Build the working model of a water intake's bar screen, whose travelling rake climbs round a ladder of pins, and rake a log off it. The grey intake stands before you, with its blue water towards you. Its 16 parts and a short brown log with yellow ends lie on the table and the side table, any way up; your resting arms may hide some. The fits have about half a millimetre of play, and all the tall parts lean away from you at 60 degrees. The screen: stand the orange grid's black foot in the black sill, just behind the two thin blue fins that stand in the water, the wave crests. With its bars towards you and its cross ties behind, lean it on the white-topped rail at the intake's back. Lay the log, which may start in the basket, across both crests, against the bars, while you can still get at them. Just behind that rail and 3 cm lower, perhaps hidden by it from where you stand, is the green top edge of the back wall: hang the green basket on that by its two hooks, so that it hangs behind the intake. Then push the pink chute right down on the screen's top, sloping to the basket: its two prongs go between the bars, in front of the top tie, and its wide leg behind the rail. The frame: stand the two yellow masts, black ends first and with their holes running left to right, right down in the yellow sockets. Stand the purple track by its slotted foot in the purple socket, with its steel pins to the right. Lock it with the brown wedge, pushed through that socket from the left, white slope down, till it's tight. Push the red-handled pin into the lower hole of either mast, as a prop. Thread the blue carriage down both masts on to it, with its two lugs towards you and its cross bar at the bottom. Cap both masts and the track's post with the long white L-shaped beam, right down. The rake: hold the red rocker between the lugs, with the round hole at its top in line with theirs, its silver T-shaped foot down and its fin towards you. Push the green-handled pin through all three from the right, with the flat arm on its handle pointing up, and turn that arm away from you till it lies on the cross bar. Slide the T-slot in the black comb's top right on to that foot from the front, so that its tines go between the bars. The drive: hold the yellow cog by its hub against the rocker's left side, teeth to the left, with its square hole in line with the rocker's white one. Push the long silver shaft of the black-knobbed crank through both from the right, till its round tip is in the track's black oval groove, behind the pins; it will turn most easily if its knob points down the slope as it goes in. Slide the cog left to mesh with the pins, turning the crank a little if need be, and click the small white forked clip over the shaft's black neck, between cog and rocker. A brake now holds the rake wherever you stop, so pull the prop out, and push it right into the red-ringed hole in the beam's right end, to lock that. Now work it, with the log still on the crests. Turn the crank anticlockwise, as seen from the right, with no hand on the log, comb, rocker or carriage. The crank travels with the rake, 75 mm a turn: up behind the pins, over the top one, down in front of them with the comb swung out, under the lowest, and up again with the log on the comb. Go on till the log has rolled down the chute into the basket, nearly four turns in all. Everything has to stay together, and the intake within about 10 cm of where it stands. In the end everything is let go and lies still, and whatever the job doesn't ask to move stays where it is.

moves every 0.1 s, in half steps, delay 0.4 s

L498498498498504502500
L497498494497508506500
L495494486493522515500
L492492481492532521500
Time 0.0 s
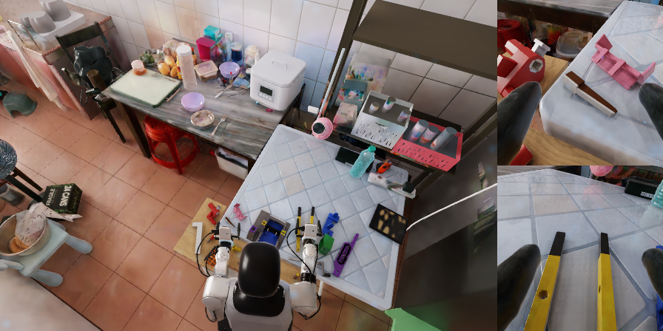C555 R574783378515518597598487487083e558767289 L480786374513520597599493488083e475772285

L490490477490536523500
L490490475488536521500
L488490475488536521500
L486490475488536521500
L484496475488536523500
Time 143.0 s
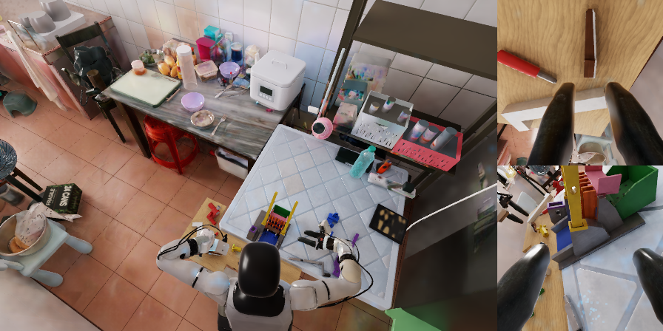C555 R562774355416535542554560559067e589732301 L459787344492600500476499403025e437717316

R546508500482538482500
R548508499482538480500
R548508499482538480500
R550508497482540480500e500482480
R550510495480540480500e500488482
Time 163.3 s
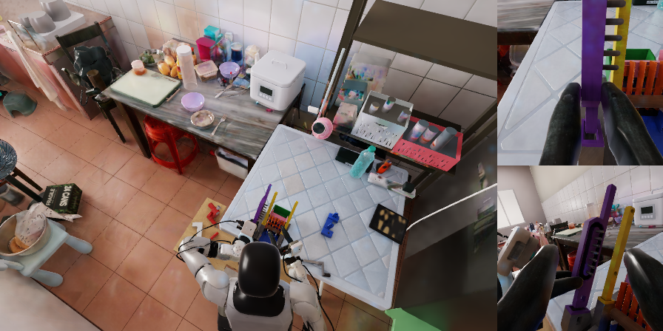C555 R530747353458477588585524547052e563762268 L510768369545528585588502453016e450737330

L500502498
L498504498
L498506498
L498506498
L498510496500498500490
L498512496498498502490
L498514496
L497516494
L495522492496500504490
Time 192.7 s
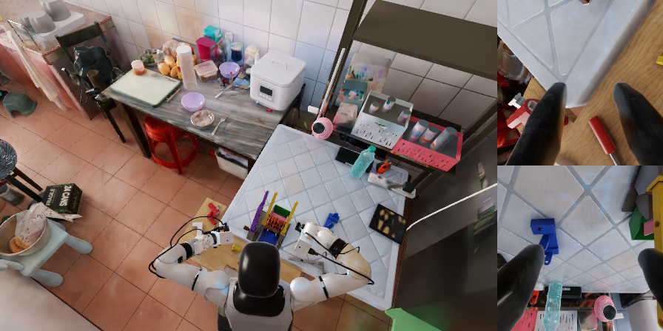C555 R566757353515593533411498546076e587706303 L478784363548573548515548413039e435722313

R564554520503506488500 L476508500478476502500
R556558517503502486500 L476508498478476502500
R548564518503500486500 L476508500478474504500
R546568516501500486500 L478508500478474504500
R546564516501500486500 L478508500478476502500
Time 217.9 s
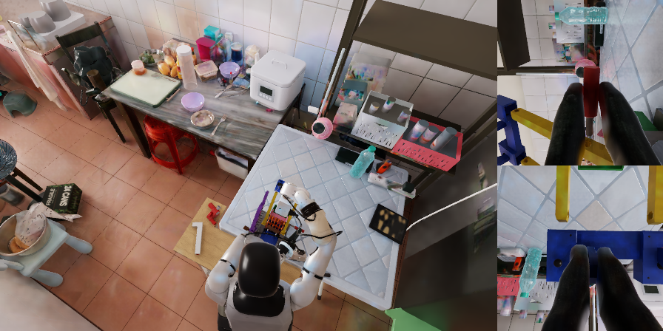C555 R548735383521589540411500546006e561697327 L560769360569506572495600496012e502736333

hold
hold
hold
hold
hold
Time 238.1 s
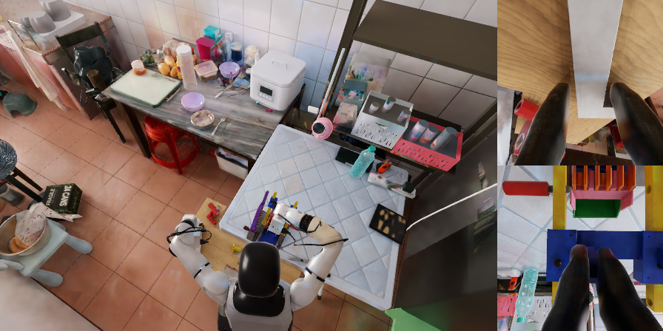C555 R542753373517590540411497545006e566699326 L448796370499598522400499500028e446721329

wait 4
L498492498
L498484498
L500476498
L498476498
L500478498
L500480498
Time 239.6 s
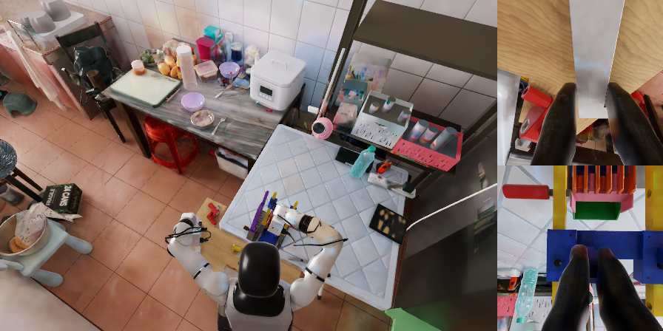C555 R541754373517590541411497545006e566699326 L448792370500597522400500499022e445718328

L500496500
L500496500
L498496500
L500496500
hold
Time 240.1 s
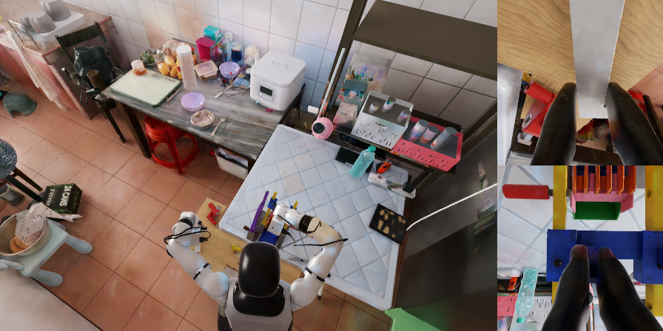C555 R541754373517590541411497545006e566699326 L448790370500598522400500498022e445717327

hold
hold
hold
R497510494
R495520488502498500495
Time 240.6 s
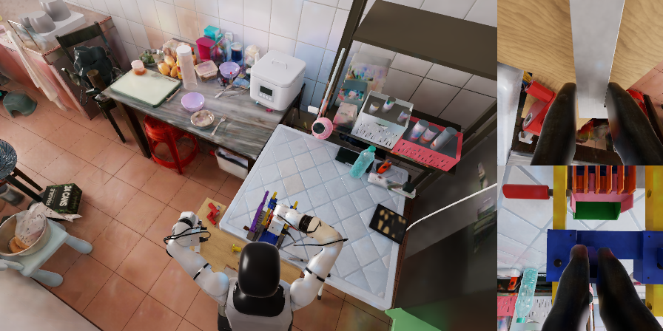C555 R541754373517590541411497545006e566699326 L448789370500598522400500499022e444717327

R493526485
R493528485
R492530483
R490534483494496503495
R490532483494496501495
R495514492
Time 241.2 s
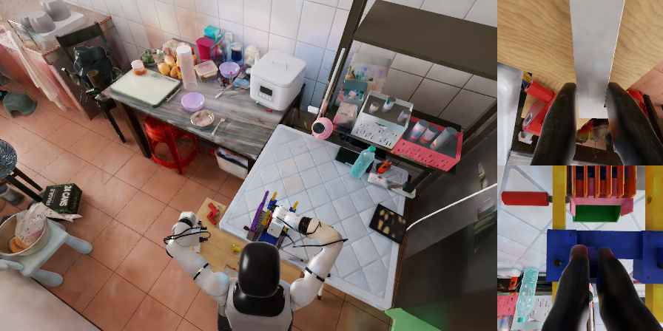C555 R541755372518589543411496545006e566700326 L448789370500598522400500499022e444717327

R497512492
R497512492
R495514490
R495514490
R497512492
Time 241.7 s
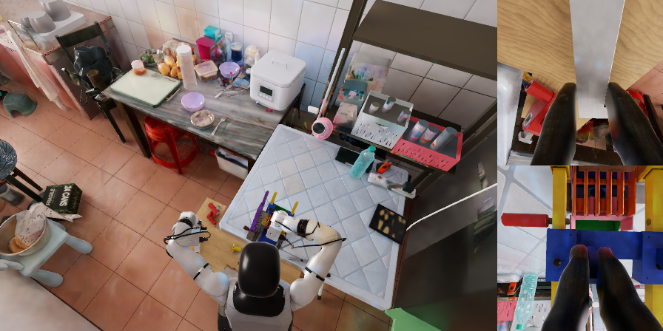C555 R540760369517589542410497544006e566701327 L448789370500598522400500499022e444717327

R497512492
R497510492
R497510492
R497510492494496501495
R497510492494496501495
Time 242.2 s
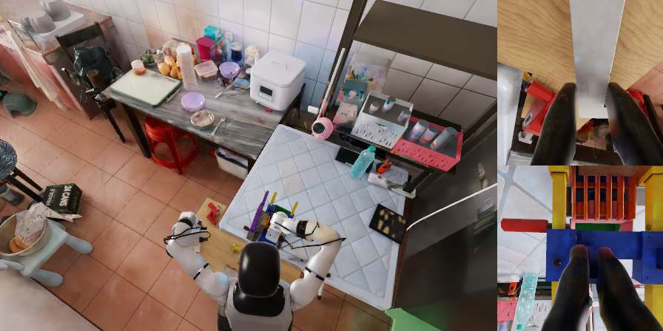C555 R539761369517589543411496545006e566702327 L448789370500598522400500499022e444717327

R497510492
R497510492
R497510492
R497510492
R497510492
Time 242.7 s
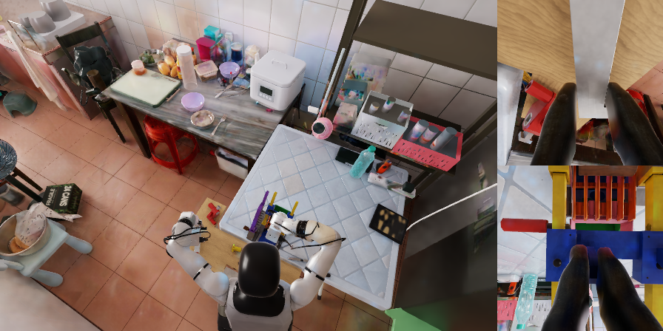C555 R539761369518589543410496544006e566702327 L448789370500598522400500499022e444717327

R497510492
R497510492
R497510492
R497510492
R500504496498500500495 L518494496496486496490
R500500500500500500495 L537486490493470493490
R500500500500500500514 L559482486491460487490
R500500498500500500514 L567480484491456487490
R497486490500500500510 L565480484491454487490
R495470484 L567480484491454485490
R490454477 L567480484491454485490
R485450473 L565478484491454487490
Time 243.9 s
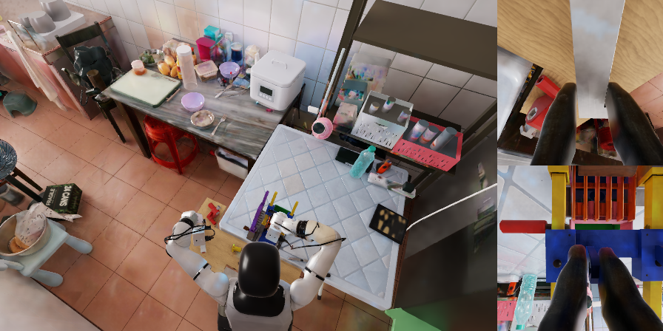C555 R539762369517589542410496544013e566701327 L453787369498598519402501482022e444715326

R485452473 L565478484491454487490
R487456473 L565478484491454487490
R490470483505496508526 L567478484489454487490
R491482493511494513526 L567478484489454487490
R492488501522490522514 L565478484491454487490e511500513
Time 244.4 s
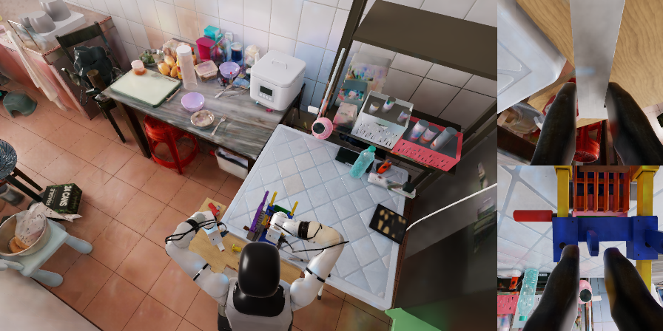C555 R538754366518588544410496544018e567698325 L465783366500599512414506450022e444714326

R489486507530486525500 L565478484491454487490e513502513
R488484505533484529500 L565476484491454487490
R484484505533482529500 L565476484491454487490
R477500492525480532500 L563476482489454487490
R468514481515476535500 L563476484491454489490
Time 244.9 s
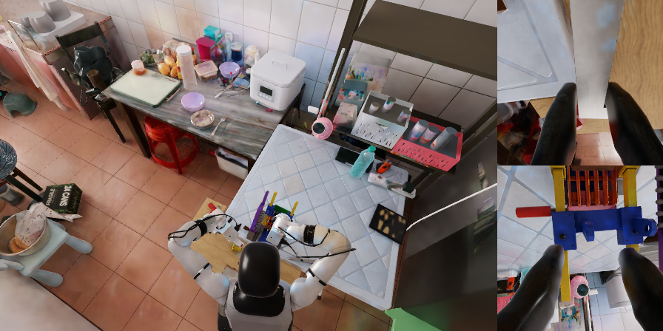C555 R538750364508586551410484541044e572697320 L477778363505600506437508423022e447712328

R463528467506472538500 L563476486491454489490
R458534462500472538500 L561476484491454489490
R455534454494474539500 L561474486491454487490
R457528454492478541500 L561474486491452487490
R467522453494484543500 L539482490493468491490
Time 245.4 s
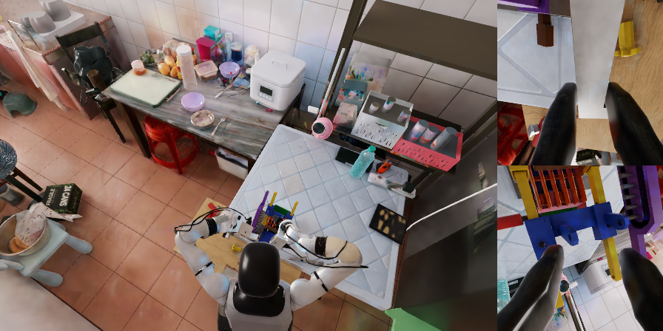C555 R534750363481574564414455526044e580701313 L489774360511599501467505406022e452711332

R473518450496488545500 L518490494495484494490
R474512458502492540500 L506494499
R475508466505496536500 L506498501
R466508483515502531500 L504498502
R461508490519506526500 L504498502
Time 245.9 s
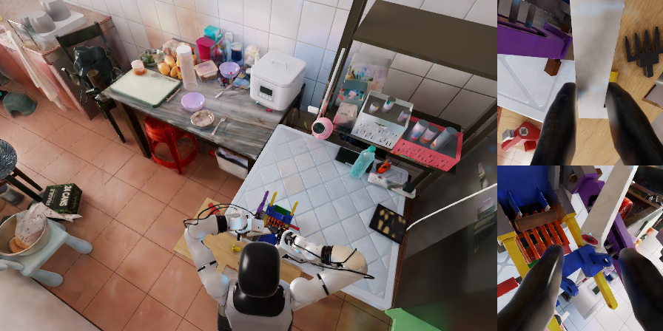C555 R528757356453566558427433517044e585706308 L500770357517599499495500400022e459712336

R464502497518508520500e493566535 L504498500
R474494502518510516500e492562523
R474488506517506514500
R474486504517504512500
R482494502513504509500
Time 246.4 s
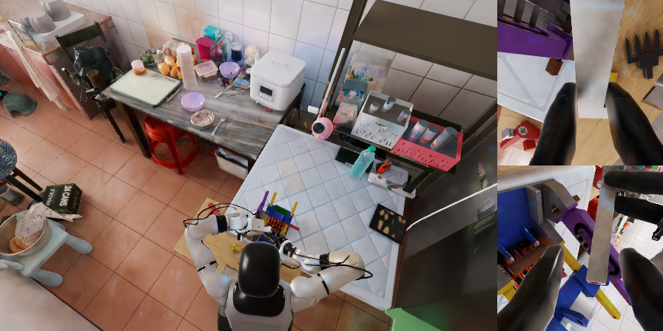C555 R521762349437548561448416513044e586715311 L500770357518598500497500400022e459712336

R486498499511504507500
R486500499509504507500
R486500499507504507500
R490498499505502506500e496526496
R496496496e501516492
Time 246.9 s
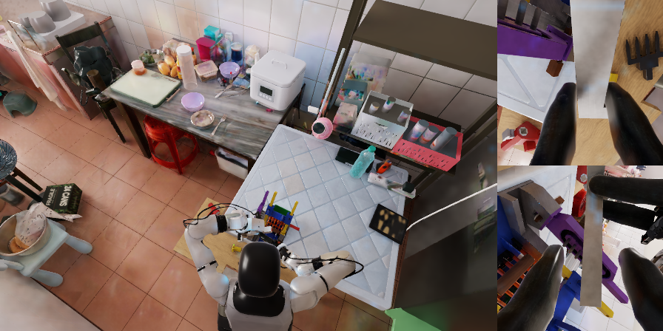C555 R516762351437535569456410506044e583727315 L501770357518598500497500400022e459712336

R496492496
R494490497
R495494494
R495494494
R495494494
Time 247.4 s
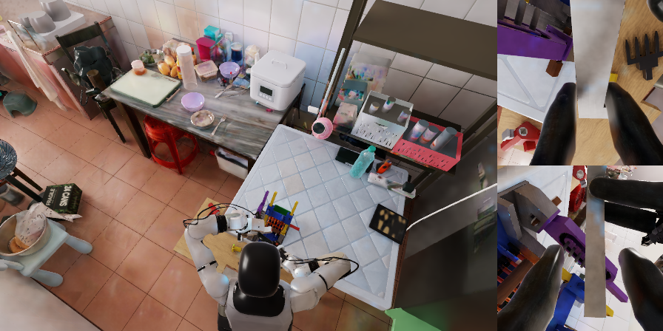C555 R515763351438531572459409503044e582732316 L501770357518598500497500400022e459712336

R496496496
R498498496
hold
hold
hold
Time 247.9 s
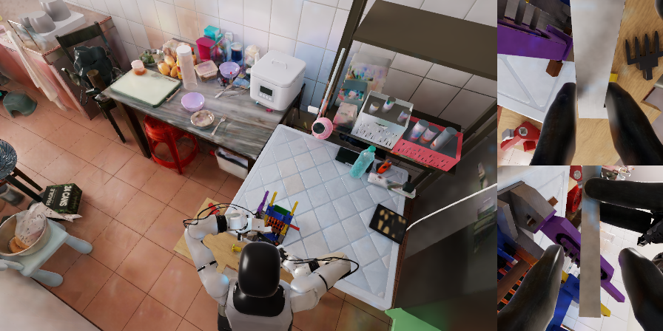C555 R514762351437530572460409503044e582732316 L501770357518598500497500400022e459712336

hold
R497504506500500500489
R491508513500498500489
R486512521500498500494
R482510524
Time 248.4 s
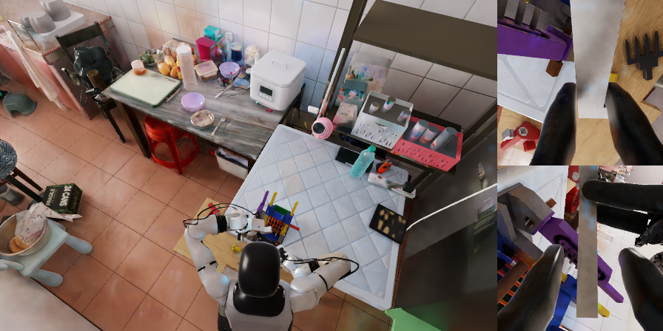C555 R514762351436530571460408502044e581732316 L500770357518598500497500400022e459712336

R488506517
R492504517
R492504517
R488504517
R491504515e494512501
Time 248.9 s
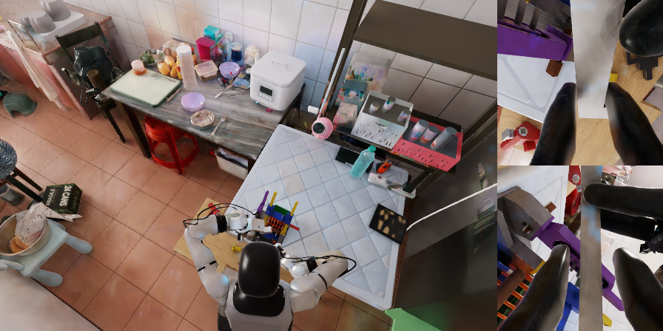C555 R512764353435530570460408502034e580734318 L500770357518598500497500400022e459712336

R491504515e494512501
R490502517
R488498517
R493498515
R497498510
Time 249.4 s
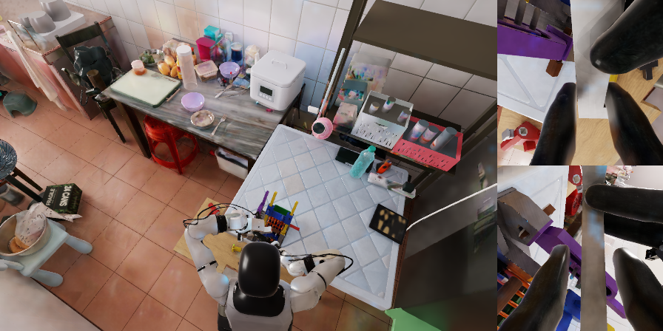C555 R510765355436530570460408503034e578735319 L500770357518598500497500400022e459712336

R499498506500502500466
R498498504500502500466
R501498506500502500481
R501498506500502500483
R503500506500502500483
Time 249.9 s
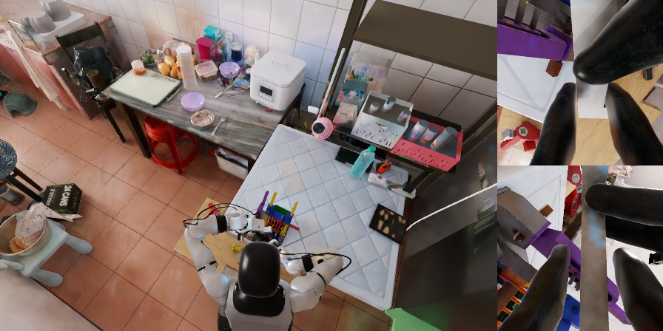C555 R508766357435530570460408502027e577736320 L500770357518598500497500400022e459712336

R502500504500502500483
R502498504
R502498504
R500498504
R500498504
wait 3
L502500500500502500514
L502500500500502500512
L502500498500502500509
R497500494
R497502494
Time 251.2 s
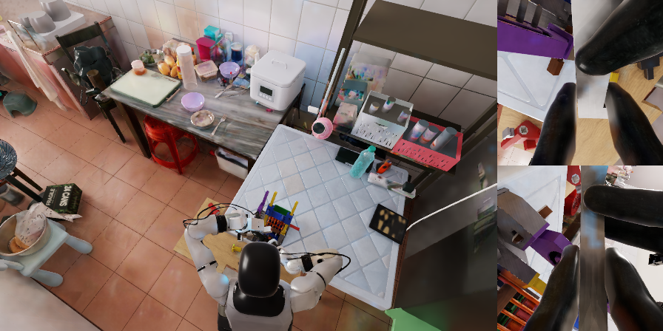C555 R508765357436530571460408503018e577736320 L500770357518598500498501400023e459712336

R497500494
R498500496 L494488503
R498500496 L494476501
L492458499
L488450501
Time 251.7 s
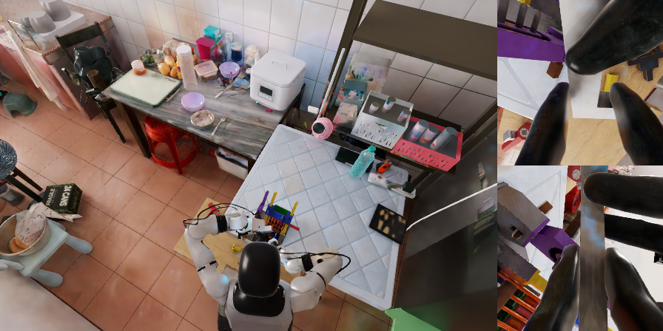C555 R508765358437530572460408503018e577736320 L501770357519598500497500400033e459711336

L475468508502492496500
L462492520503484490500
L446508529506476481500
L439516536508472477500
L455512530508480483500
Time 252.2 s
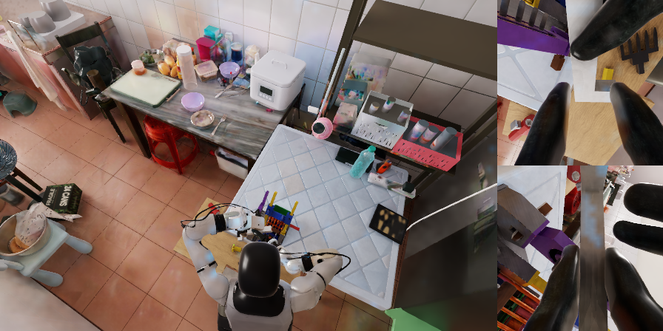C555 R508765358436530571460408503018e577736320 L500762357519598500497500400033e457708334

L459516532509482485500
L450522541510476483500
L449522537509476485500
L451520539510478483500
L444522543510474481500
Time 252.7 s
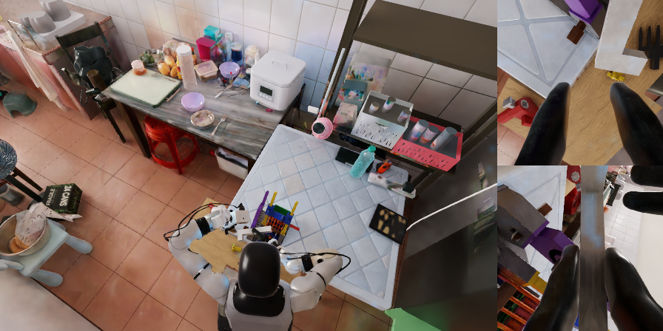C555 R508765358436530571460408502018e577736320 L488763361531595507515502401033e446711327

L447520539511476485500
R502486504496502502490 L450518541510476483500
R507472505490504505490 L444522543510474481500
R505470508489504507490e513490491 L447520539508474483500
R507456511485506511490e515482489 L449520537510474483500
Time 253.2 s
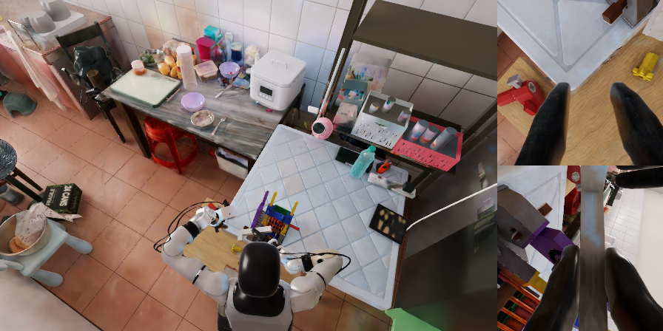C555 R508765358436530571460408503018e577736320 L477769369541589518533504406033e440715321

R512438519481510514490 L445524537508474481500
R514430521479510514490 L443526535508474481500
R514432525480510518490 L443528539510474481500
R519434532480512520490 L443534537510474479500
R521438534482514518490 L445534535510474481500
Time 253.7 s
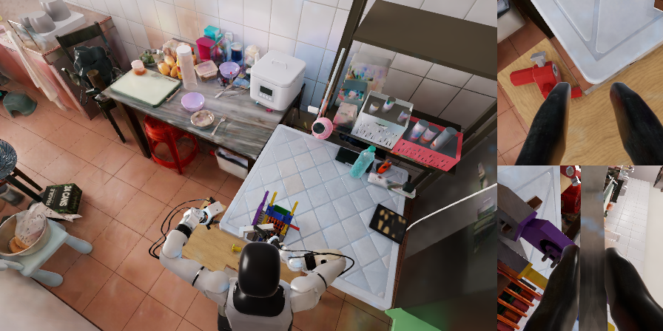C555 R510759360438532572464407511018e579733318 L466775376547583530549504413033e439719320

R526442546486516519490 L460514526509482489500
R535450557488520519490 L477496516508490495500
R538454559492520519490 L489494507504494500500
R542456562492522519490e502502498 L492498503
R544454564492522519490e498502502 L492500501e495508492
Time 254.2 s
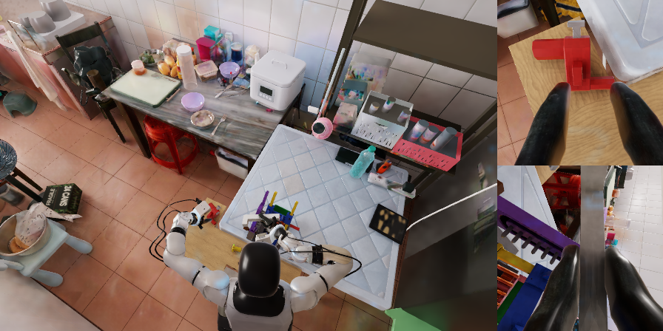C555 R515746366441535572477406527018e582726317 L455783382551575542564500423033e439726322

R542454562494520519490 L490500501e495508492
R548458562492522521490 L490498501
R550462564492522525490 L494496503
R541470550494518521490 L496502498
R538484541492516519490 L496502498
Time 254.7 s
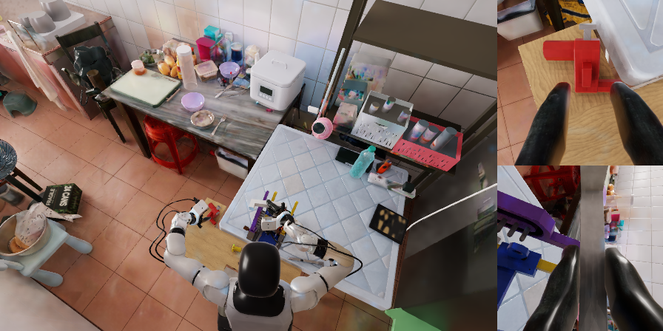C555 R523738378448534578493407536018e583725316 L454783383552573545566500425033e440728322

R537496531492516519490
R537500529492514521490
R532498525494512519490
R524496518495510514490
R519498512497508512490
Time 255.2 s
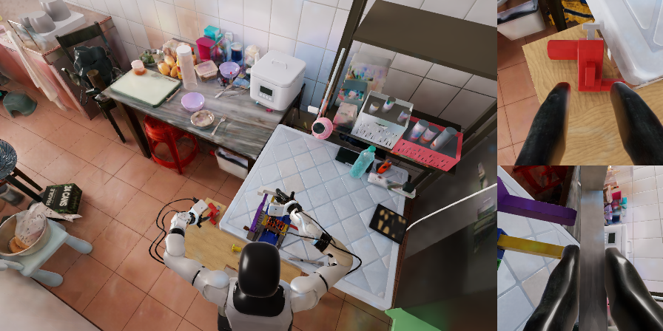C555 R532735388455534583509410542018e582726317 L454783383551573546566501425033e439728321

R515500509499506512490
R513500509499506512490
R511496509501506510490
R509496507501504510490
R511496507499504510490
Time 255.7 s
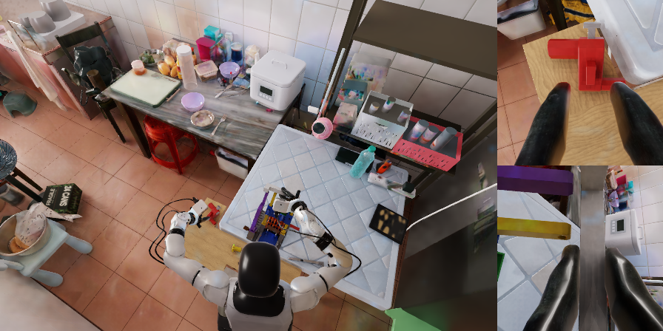C555 R537739391459536584519414547018e582727317 L453783383551573546567501425033e439728321

R509492507501504508490
R505486508503502508490
R503486506503502506490
R503484506503502506490
R502484504503502506490
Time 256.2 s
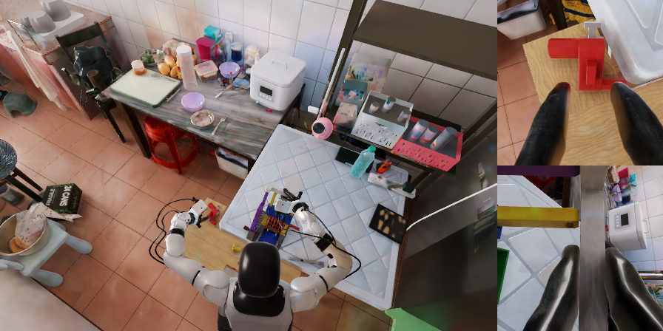C555 R540742392460537584524416548018e582729316 L453783383551573546567501425033e439728321

R502484504503502506490
R502486504
R502492504
R500494502
hold
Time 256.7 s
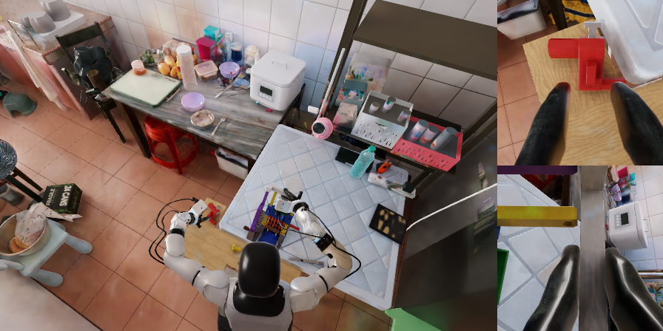C555 R540742392460537584525416548018e582729316 L453783383551573546567501425033e439728321

hold
hold
hold
R498502496502498500490
R495506492502496500490
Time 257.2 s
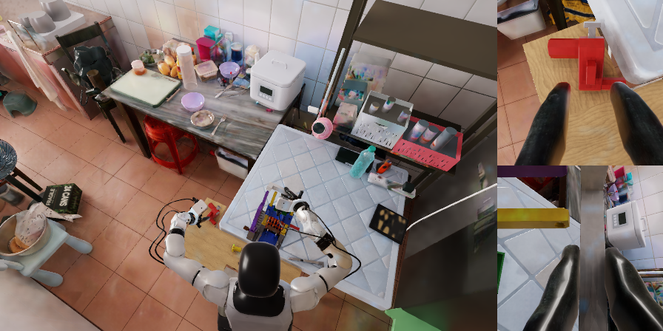C555 R540740393461535585527416547018e582729316 L453783383551573546567501425033e439728321

R495506492
R498504496
hold
hold
hold
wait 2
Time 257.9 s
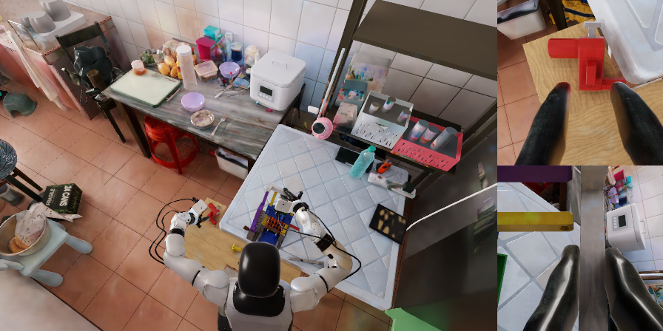C555 R539741392459534585527416547018e583729316 L453783383551573546567501425033e439728321

hold
hold
hold
R502500502
R504498504498500498490
R504500502
R502504500
R500506500
R500504500
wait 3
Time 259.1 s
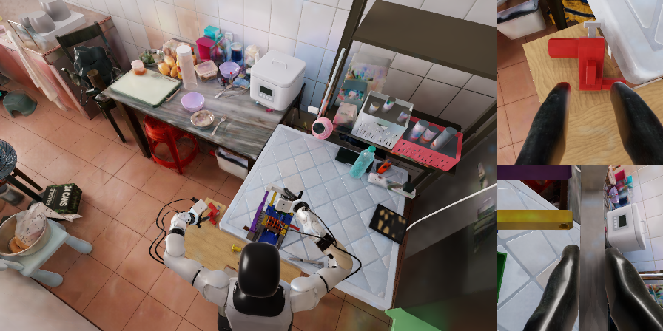C555 R540741392459535584526416547018e583729315 L453783383551573546567501425033e439728321

R500506498
R498508496
R497510494
R495506494
R495506494
R495508494
R495512494
R495514492
R495516492
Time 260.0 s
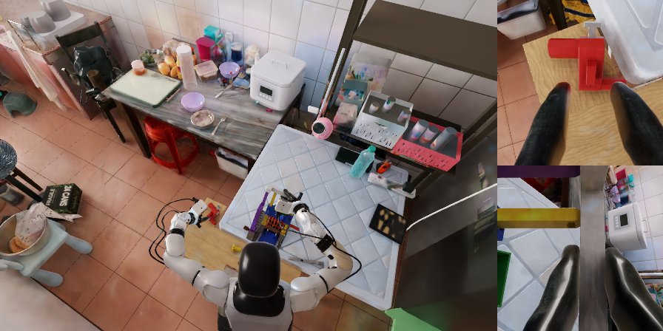C555 R539742391460535585527416547018e583730315 L453783383551573546567501425033e439728321

R493518491
R493518493494498501490
R493518493494498501490
R495520492492498501490
R493520493492496499490
